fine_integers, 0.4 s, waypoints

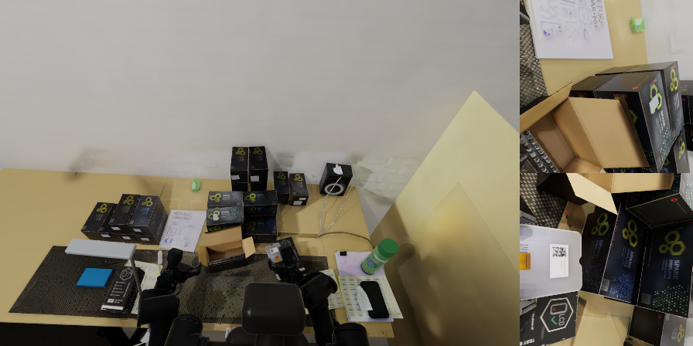R 398 -60 137, 70 30 -65, 39 -92 1, 74. L 359 334 175, 79 -21 -58, -26 -96 -1, 107. Camera -62 42 1261, 66 0 -75, 4 -100 3
39824,-5963,13742,-26553,-5481,-12344,7362,35858,33383,17503,26699,-3634,13761,10660

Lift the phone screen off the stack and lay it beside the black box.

36673,-143,6907,-26339,-5714,-12568,6189,35858,33384,17503,26700,-3634,13761,10660
